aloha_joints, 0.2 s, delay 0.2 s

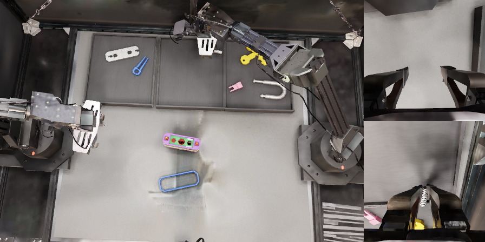R joints -39 48 -36 -6 86 -34, 349 -74 27, -4 -16 -99, 100 -7 -3, 6. L joints 2 -26 52 3 64 -170, 12 273 102, 1 -1 -100, 99 -13 1, 49. Camera -164 10 1061, 23 1 -97, 5 -100 0
[0.039, -0.447, 0.909, 0.060, 1.123, -2.972, 0.94, -0.688, 0.833, -0.620, -0.105, 1.493, -0.601, 0.11]

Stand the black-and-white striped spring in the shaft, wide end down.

[0.039, -0.447, 0.909, 0.060, 1.123, -2.972, 0.95, -0.724, 0.670, -0.694, 0.022, 1.611, -0.771, 0.00]
